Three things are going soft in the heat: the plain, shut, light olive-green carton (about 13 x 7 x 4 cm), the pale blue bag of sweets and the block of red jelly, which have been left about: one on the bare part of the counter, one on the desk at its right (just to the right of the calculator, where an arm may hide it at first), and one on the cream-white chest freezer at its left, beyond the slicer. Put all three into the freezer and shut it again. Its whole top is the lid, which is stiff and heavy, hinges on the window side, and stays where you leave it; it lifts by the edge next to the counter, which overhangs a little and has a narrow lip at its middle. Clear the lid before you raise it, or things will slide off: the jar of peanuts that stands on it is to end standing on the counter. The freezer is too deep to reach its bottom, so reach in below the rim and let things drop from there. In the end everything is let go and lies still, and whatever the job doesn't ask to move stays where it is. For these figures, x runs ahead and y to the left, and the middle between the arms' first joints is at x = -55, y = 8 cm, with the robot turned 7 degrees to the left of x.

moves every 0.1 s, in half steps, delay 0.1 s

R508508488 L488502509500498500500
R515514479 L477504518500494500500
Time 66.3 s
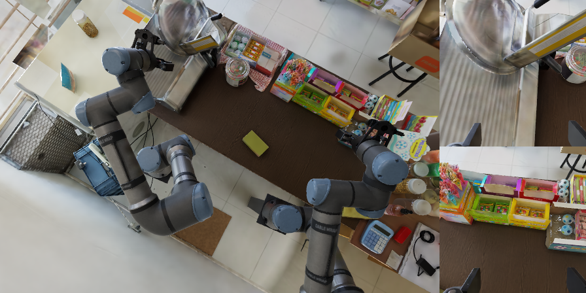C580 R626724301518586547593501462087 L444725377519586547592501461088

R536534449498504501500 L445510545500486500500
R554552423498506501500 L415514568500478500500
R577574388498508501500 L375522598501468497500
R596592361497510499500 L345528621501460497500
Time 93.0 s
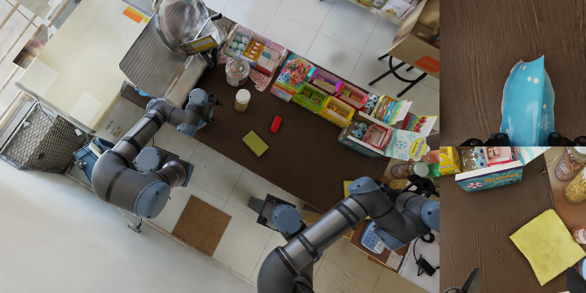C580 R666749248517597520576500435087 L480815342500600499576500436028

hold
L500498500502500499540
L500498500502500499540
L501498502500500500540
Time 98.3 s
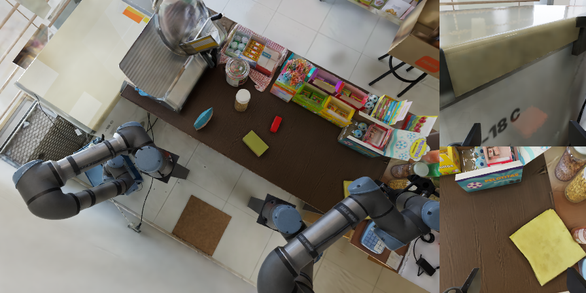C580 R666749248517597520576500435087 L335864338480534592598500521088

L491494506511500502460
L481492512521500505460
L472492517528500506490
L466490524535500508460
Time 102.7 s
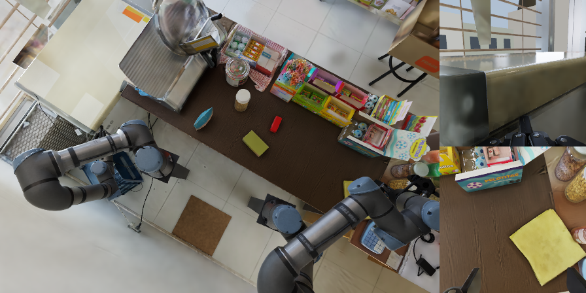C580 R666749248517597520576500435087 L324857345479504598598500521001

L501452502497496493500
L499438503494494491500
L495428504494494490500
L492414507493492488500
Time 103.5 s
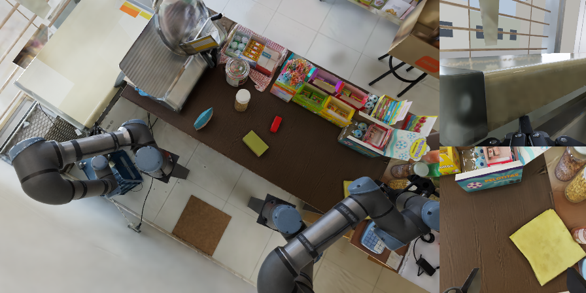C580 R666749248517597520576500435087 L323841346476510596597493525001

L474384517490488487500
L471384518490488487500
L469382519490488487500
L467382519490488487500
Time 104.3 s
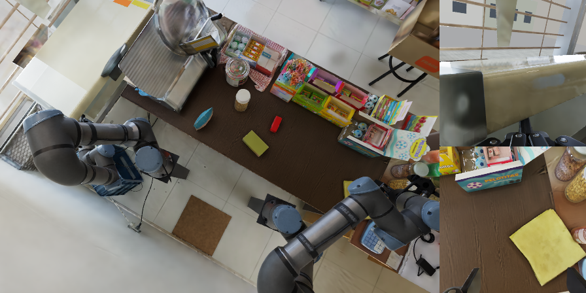C580 R666749248517597520576500435087 L318815350471523593593483534000

L461382522489492487500
L459386522489492487500
L459388522489492487500
L457392523489494487500
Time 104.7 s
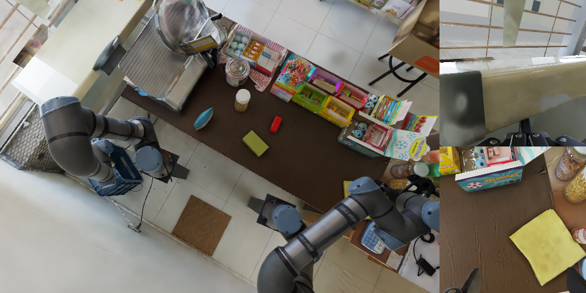C580 R666749248517597520576500435087 L314803353469531590590479538001

L457396523489494489500
L458400525489494489500
L458404525490494491500
L458406525490494491500
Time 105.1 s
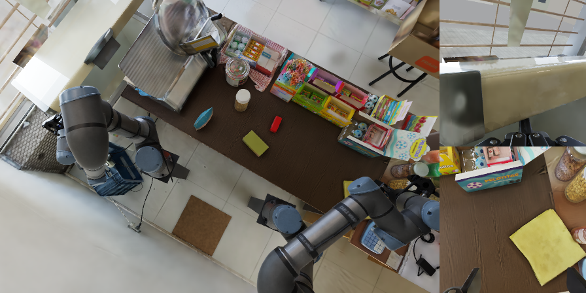C580 R666749248517597520576500435087 L309792355469537588587475541001

L458408525490494491500
L456410526490496491500
L455410526490496491500
L453412527488496492500
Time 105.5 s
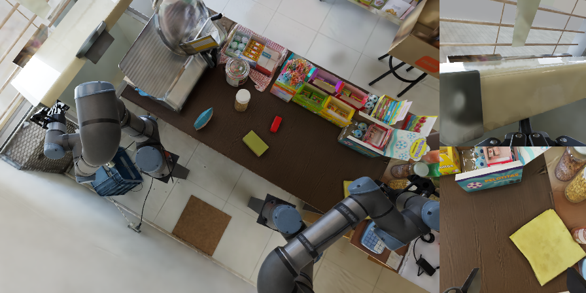C580 R666749248517597520576500435087 L305783358469543585585472545001

L452412530488496492500
L450414530488496492500
L450416530488496492500
L448418531490496491500
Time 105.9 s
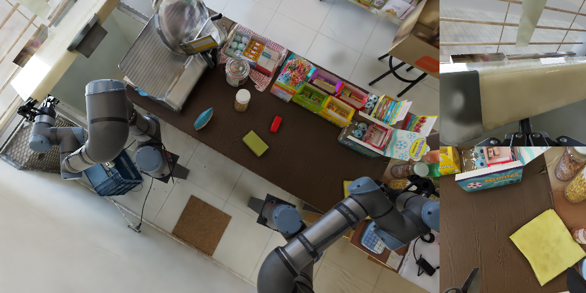C580 R666749248517597520576500435087 L300774361470549582583470548000

L446420532489496489500
L450426530490496491500
L455434526491496493500
L460446524492496497500
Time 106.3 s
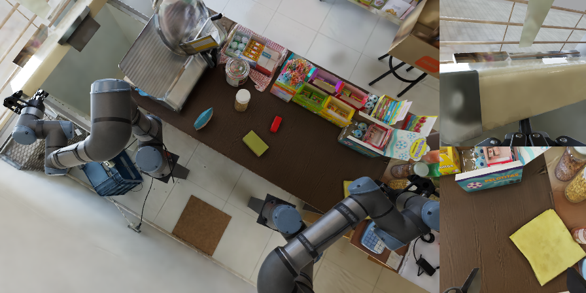C580 R666749248517597520576500435087 L295766365472555579580468551000

L465454520495498498500
L474464515
L482474509
L489484504
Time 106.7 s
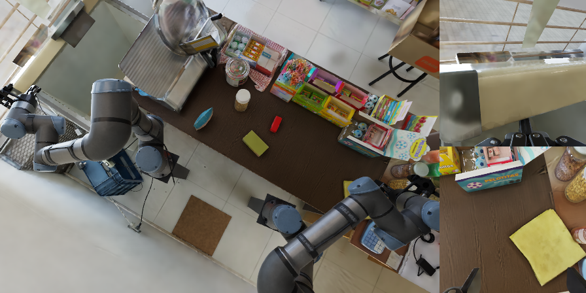C580 R666749248517597520576500435087 L291761367472558577579468553001

L496492501
L501498497
L507502495
L515508490
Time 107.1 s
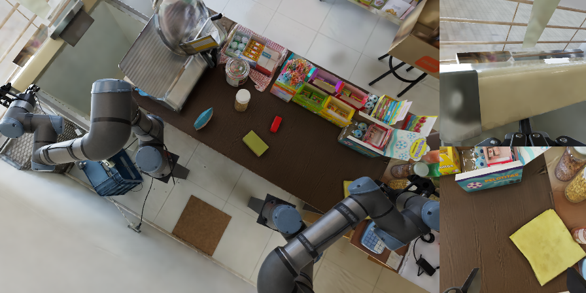C580 R666749248517597520576500435087 L291761367472558577579468553001

L524514484
L539508474
L550494468
L558476462
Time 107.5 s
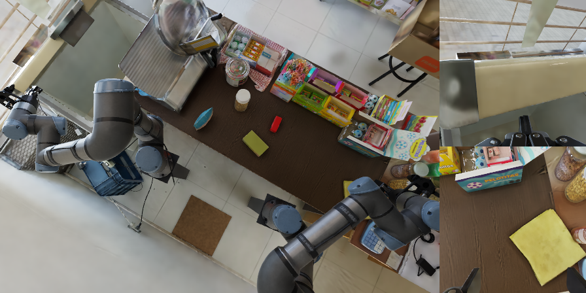C580 R666749248517597520576500435087 L294762365472557577579469553001

L560464461
L551462467
L543464472
L528474483
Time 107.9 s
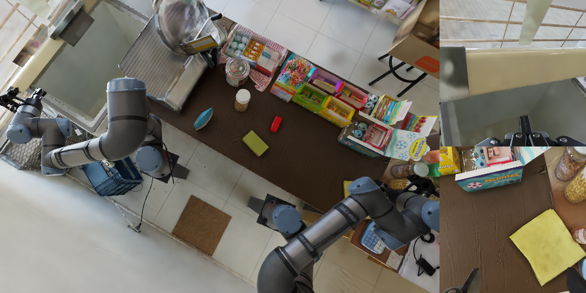C580 R666749248517597520576500435087 L300758361472557577579469553001

L517484489
L509492494
L503496497
hold
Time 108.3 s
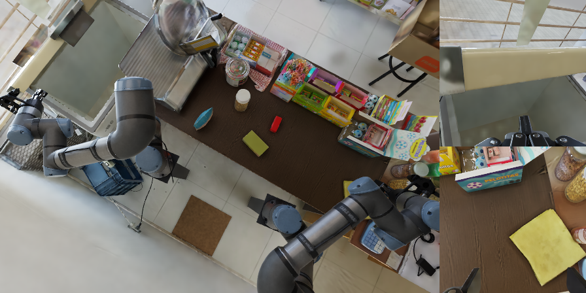C580 R666749248517597520576500435087 L303756359472557577579469553001

hold
hold
hold
L514500499494502502540
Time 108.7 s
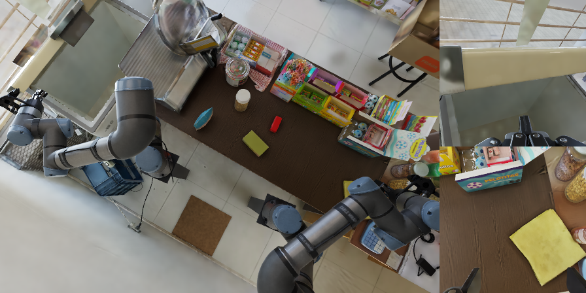C580 R666749248517597520576500435087 L303755359472557577579468553001

L530502499490504502540
L571504496476512505540
L609508494465520509540
L659510489450532515540
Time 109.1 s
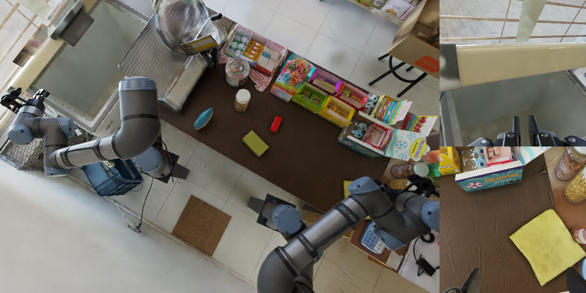C580 R666749248517597520576500435087 L307755359473560575580471552020

L696512485437542520540
L723514483433550520540
L741516479431554516540
L748516476435554508538
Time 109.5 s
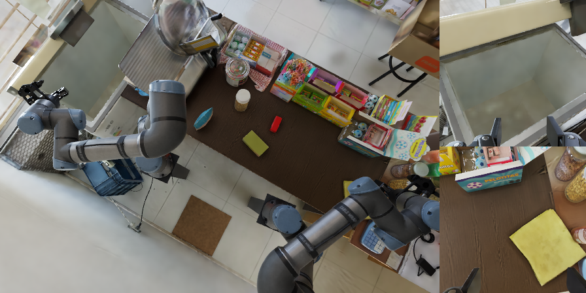C580 R666749248517597520576500435087 L328756357478575563589489544057

L753516472438552501524
L754518469442550495510
L753516465446550493507
L752518463448548494500
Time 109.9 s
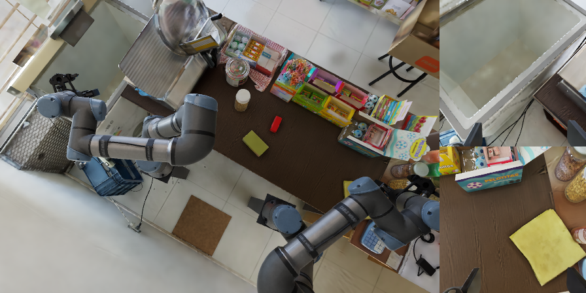C580 R666749248517597520576500435087 L358758355489589545597499525087

L751518460451548496500
L748522459454548497500
L747526455457550500500
L744534454462552502500
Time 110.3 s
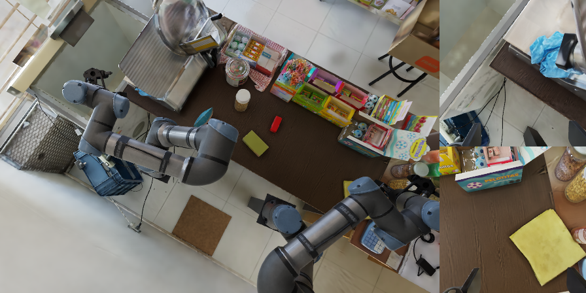C580 R666749248517597520576500435087 L388761351499596527600500505088

L743540452465552505500
L740552455472554505500
L738560456477556507500
L735570459481558507500
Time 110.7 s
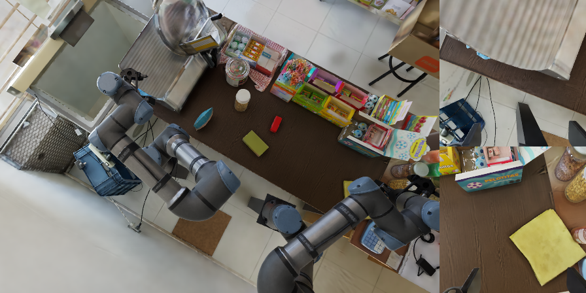C580 R666749248517597520576500435087 L418765347503599512599499483088

L735576464483558507500
L732584467488558507500
L733588469488560507500
L714586472491554506500
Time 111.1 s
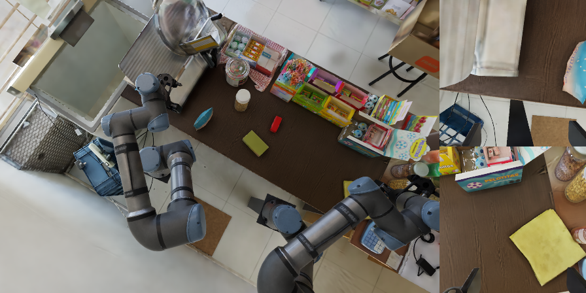C580 R666749248517597520576500435087 L446774343502600504592500460088

L696580475493550505500
L657566479495540504500
L623554484497532503500
L581536488497522503500
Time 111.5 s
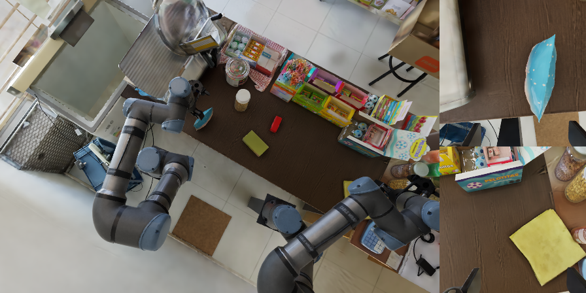C580 R666749248517597520576500435087 L470783341501600501581500441088

L549522494499512503500
L526512496499506503500
L513504499
L506502500
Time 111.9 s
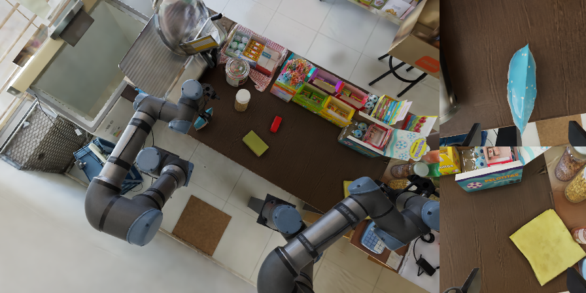C580 R666749248517597520576500435087 L477787339500600500577500436088

hold
hold
hold
hold
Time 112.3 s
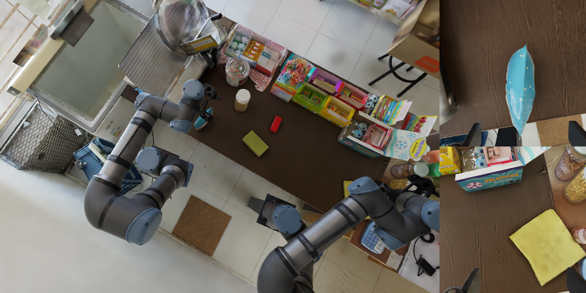C580 R666749248517597520576500435087 L478787339499600500577500436088

hold
hold
L501510504499502498480
L507520506499502498480
L513554512499504498480
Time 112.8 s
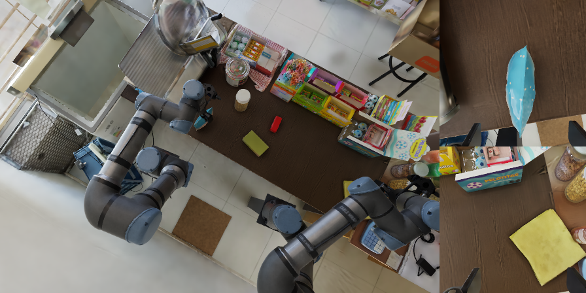C580 R666749248517597520576500435087 L478787339499600500577500436088

L519584516500506500490
L518614514500506500493
L514632509
L509628505
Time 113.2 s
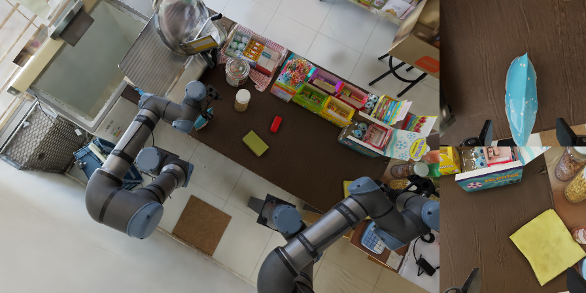C580 R666749248517597520576500435087 L480795342500600500575500434068

L504618500
L501596497
L500578496
L499554496
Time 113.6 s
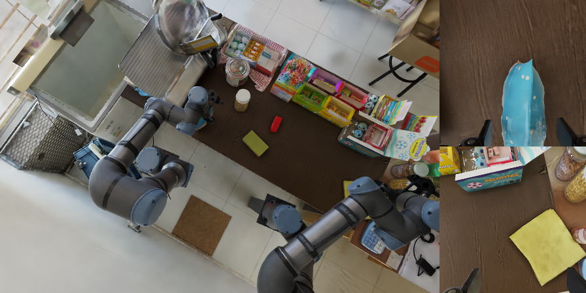C580 R666749248517597520576500435087 L481809342500600500575500434068

L499534496
L499520496
L499510496
L499506498
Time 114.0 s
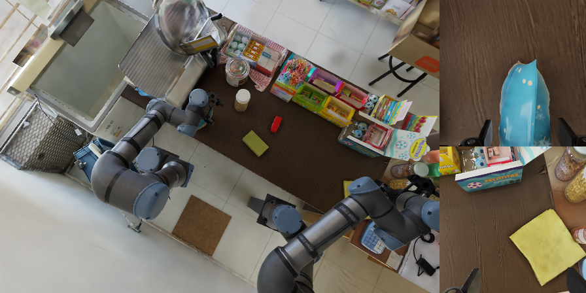C580 R666749248517597520576500435087 L481814342500600500575500434068

L499504498
hold
hold
hold
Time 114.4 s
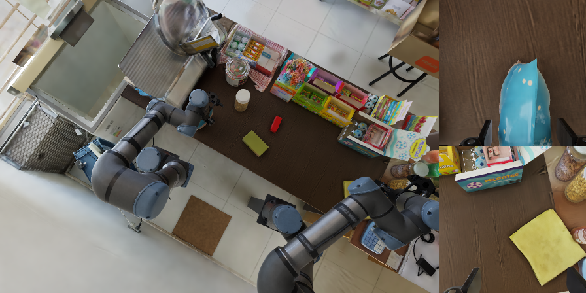C580 R666749248517597520576500435087 L481815342500600500575500433068

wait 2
L500500500500500500460
L500500500500500500460
L500500500500500500460
L500502500
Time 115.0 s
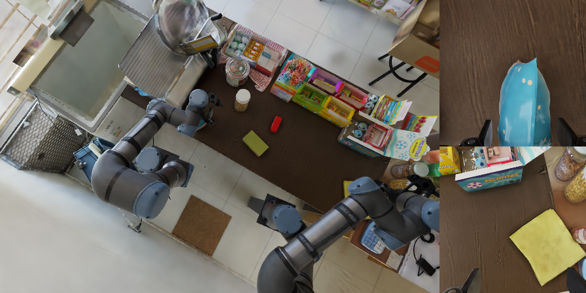C580 R666749248517597520576500435087 L481815342500600500575500433062

L500502500500500500460
L500502500500500500460
L500500500500500500471
L500500500500500500472
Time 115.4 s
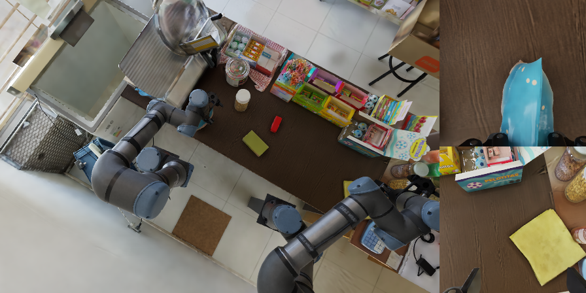C580 R666749248517597520576500435087 L481815342500600500575500433028

L500500500500500500474
L500500500500500500474
L500486500500500500474
L500472500
L493434498
L487396499500496500490
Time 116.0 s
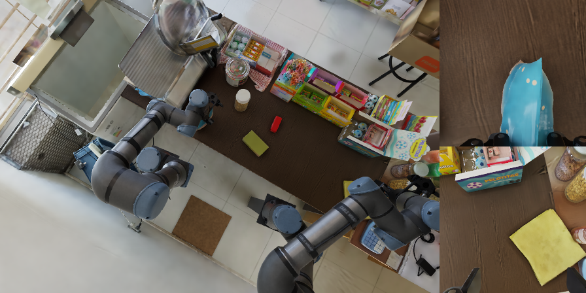C580 R666749248517597520576500435087 L481814341500600500575500433027

L458356493498490501490
L432326486498482501490
L398314476497472503490
L371312467495466504490
